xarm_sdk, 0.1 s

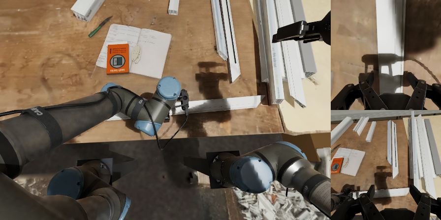R 370 -373 395, 50 0 -87, -3 -100 -1, 87. L 304 -33 -4, 7 0 -100, -100 -4 -7, 88. Camera 82 0 728, 28 -5 -96, -6 -100 3
right.set_servo_cartesian([370.3, -372.8, 395.1, -179.3, -29.9, -1.8])
right.set_gripper_position(844)
left.set_servo_cartesian([303.7, -33.2, -4.2, -176.1, -0.4, -87.5])
left.set_gripper_position(850)

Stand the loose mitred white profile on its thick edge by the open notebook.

left.set_servo_cartesian([304.4, -32.1, -7.5, -176.2, -0.4, -87.5])
